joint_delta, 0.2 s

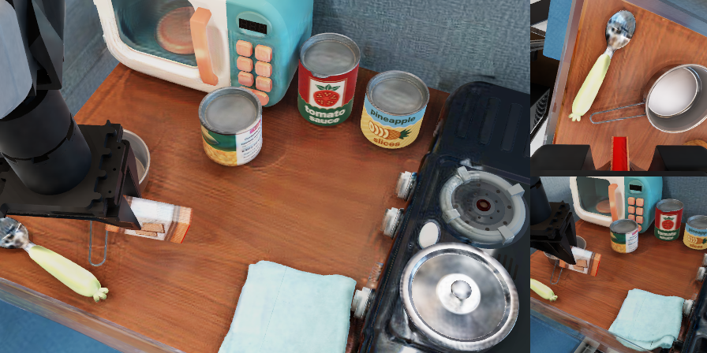R joints 29 85 61 -59 2 -79, 258 84 74, 12 2 -99, 95 30 12, 15. Camera 7 -145 579, 54 22 -81, 37 -93 0

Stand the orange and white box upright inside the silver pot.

R458465521531405563485
